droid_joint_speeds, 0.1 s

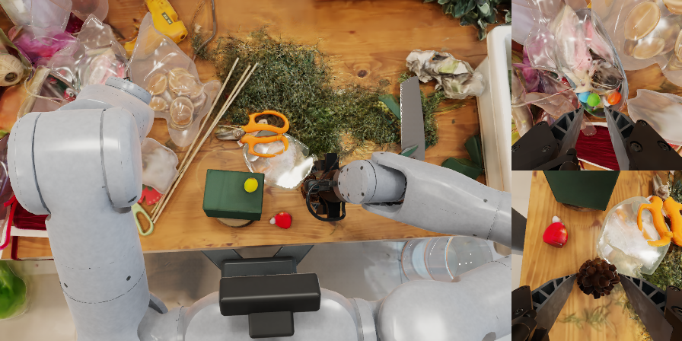R joints -18 -19 -19 -129 27 39 25, 263 -126 32, 13 34 -93, 99 -2 13, 62. L joints 134 93 -83 -111 -152 17 10, 406 326 128, 23 41 -89, -33 -82 -46, 31. Camera 100 14 1074, 20 -1 -98, -5 -100 0

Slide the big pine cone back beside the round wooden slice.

[0.01, -0.03, 0.01, 0.01, 0.03, 0.02, 0.03, 0.45, 0.00, 0.00, 0.00, 0.00, 0.00, 0.00, 0.00, 0.63]
